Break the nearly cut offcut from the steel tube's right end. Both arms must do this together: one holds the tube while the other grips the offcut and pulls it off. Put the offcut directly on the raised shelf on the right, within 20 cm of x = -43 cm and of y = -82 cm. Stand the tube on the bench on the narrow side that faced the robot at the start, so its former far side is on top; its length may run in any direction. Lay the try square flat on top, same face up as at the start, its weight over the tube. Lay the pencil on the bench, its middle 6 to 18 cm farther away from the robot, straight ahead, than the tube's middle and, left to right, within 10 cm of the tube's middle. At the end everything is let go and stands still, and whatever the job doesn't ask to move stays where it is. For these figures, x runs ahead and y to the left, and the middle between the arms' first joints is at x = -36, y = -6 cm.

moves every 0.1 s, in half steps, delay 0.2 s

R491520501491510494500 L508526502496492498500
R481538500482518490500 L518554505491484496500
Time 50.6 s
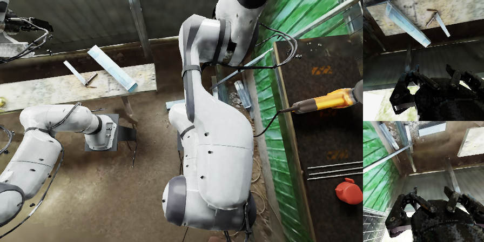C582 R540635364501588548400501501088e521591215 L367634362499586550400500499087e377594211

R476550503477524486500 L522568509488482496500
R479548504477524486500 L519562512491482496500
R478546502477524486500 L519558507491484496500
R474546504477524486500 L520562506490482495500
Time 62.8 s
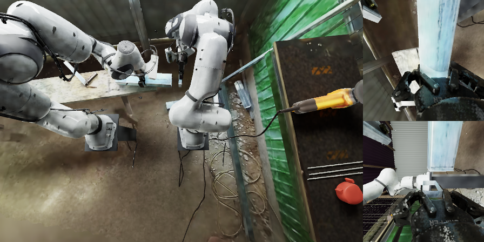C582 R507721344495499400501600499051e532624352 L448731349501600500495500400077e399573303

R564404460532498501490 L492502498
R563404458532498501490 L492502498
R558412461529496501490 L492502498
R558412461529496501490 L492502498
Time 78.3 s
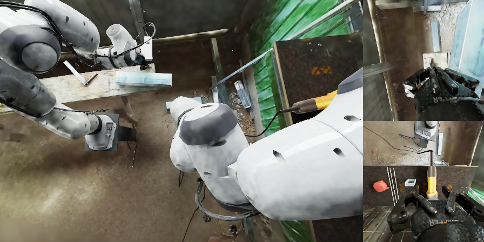C582 R629596276500600500485500599078e525571243 L451732373523597501507499400006e404579312

hold
R476508515497502502500 L501502502501500502514
R456516528493504504500 L500502500501500502513
R442522539490506504500 L498502501500500500512
R445524532491506501500 L498500501500500500505
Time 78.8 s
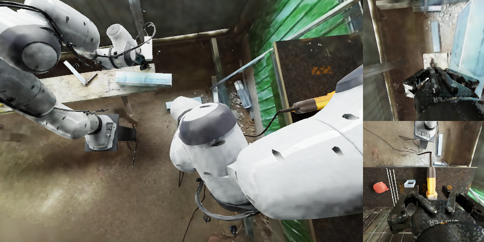C582 R627597278499600499486501599078e525571243 L451732374522597501507500400010e404579313

R500500500500500500500 L500500500
R500500500500500500500
hold
R484506515
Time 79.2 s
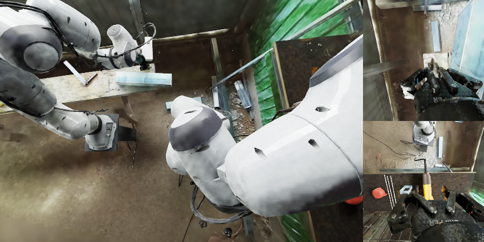C582 R620600283497600495489505599078e521572242 L451732374522597502507500400019e404580313

hold
R502500492
hold
R500500504
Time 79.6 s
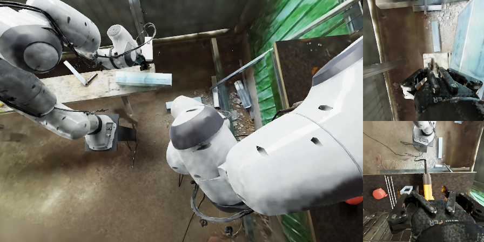C582 R620600283497600495489505599078e521572242 L451732373522597502507500400019e404580313

hold
hold
hold
R478508514497502502500 L500482500
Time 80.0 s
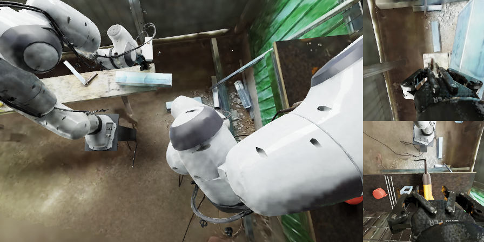C582 R619600284497600494489505599078e521572242 L452732373522597501507500400019e404579312

R456518528490504504500 L500466500
R439524538489506505500 L498448501
R441524534490506504500 L496448498
R444524531490506504500 L494452499
R443526533490506504500 L492454498
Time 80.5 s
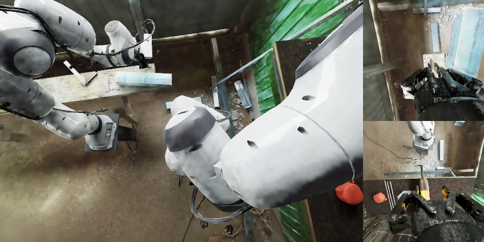C582 R611603289494599488492512599078e519572242 L452725373523597501507500400019e402576308

R442528536489506505500 L482456497499496503500
R442530532489508505500 L472460494499494506500
R444530531489508505500 L462472493499492506500
R445532532489506505500 L457480492499490506500
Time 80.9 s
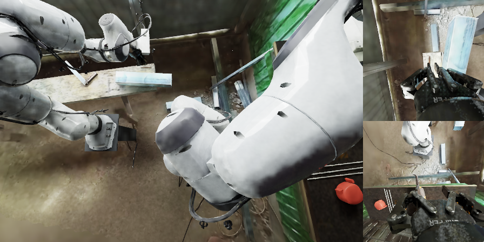C582 R600609296490597480496520598078e516572243 L450717373522598501509499400019e398572301

R445532532489506505500 L451490490500492507500
R445534532487508506500 L451492490500492507500
R448536533488508507500 L452494492499490506500
R451538531488508507500 L451496490499490506500
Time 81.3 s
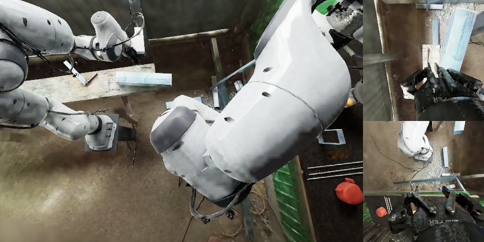C582 R588616303486595472500528596078e515572244 L441713371518598502515499401019e393569295

R451538531487508506500 L453494489500490507500
R448538530487508506500 L453494489500490507500
R449540532487508506500 L452494492499490506500
R453542530485508507500 L451494493497490507500
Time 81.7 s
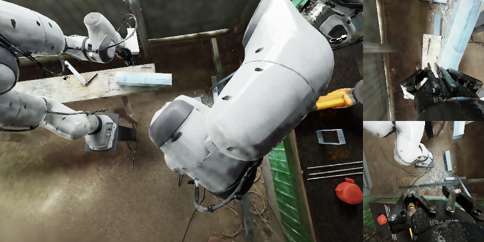C582 R578624309480591464504538593078e515570248 L431713369513599502522499403019e390568292

R454544529485508507500 L452494492500492507500
R454546529485508507500 L453494489500492507500
R454546529487508506500 L452496488499490506500
R454548529487508506500 L451496490499490506500
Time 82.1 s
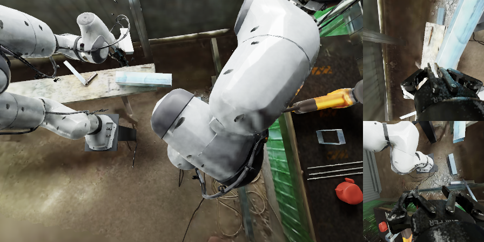C582 R568633315474585455507548587078e517568254 L422713367509600501529499404019e386567289

R457548529485508507500 L452496492500490504505
R459550528485508507500 L453498489500490504505
R459550528485508507510 L453498489500490504506
R458550527484510505510 L452498492500492504500
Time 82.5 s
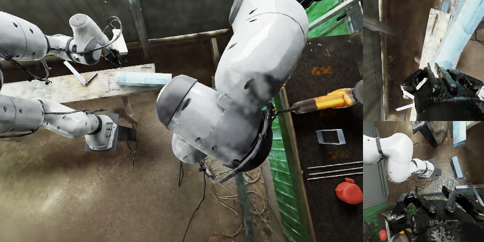C582 R559643321467579448509558581078e520567261 L412712365505600501536499407022e384566285

R461552524484510505507 L454498491499492503500
R462554526485508507500 L453498489499490503500
R460552527485508507500 L453498489499490503500
R459550526485510507500 L453500489499490503500
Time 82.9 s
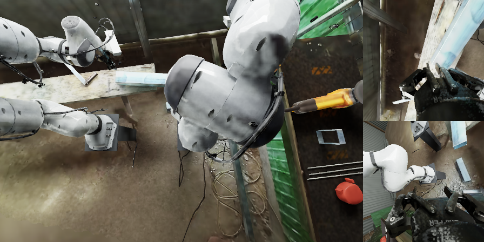C582 R551653326461571441512567573088e524565271 L403713363503600500542499409026e381566283

R459552526485510507500 L453500489499490503500
R461554524485510507500 L454500491499492503500
R460552527485508507500 L453500489499492503506
R460550527485508507500 L453502489501490502506
